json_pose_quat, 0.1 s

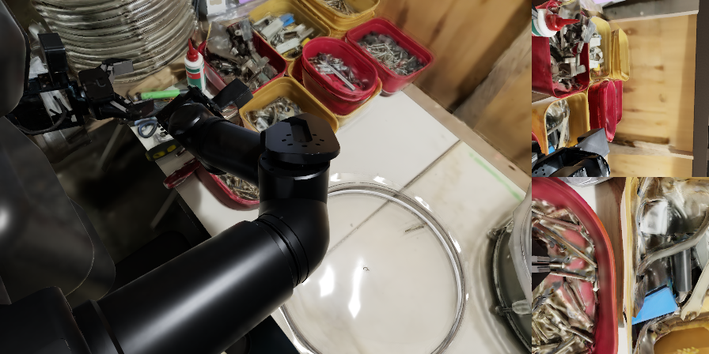R 332 79 42, 27 -20 -94, 0 -98 21, 3. L 261 231 222, 96 -12 -24, -12 -99 1, 107. Camera 167 -280 761, 26 34 -90, 80 -60 0
{"right": {"position": [0.332, 0.079, 0.042], "rotation": [0.102, 0.985, 0.016, 0.136], "gripper": 0.003}, "left": {"position": [0.261, 0.231, 0.222], "rotation": [0.041, 0.785, -0.043, 0.616], "gripper": 0.107}}

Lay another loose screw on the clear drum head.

{"right": {"position": [0.332, 0.079, 0.058], "gripper": 0.000}, "left": {"gripper": 0.106}}
